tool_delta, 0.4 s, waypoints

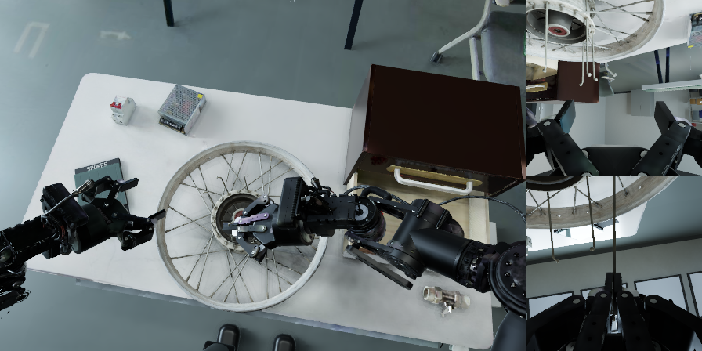R -65 710 170, -84 53 8, -18 -15 -97, 3. L -224 704 233, 62 53 58, -69 1 73, 87. Camera 950, 0 93 37, 100 0 0

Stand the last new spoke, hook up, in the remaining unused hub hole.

R509495509496501489497 L500500500500500500501
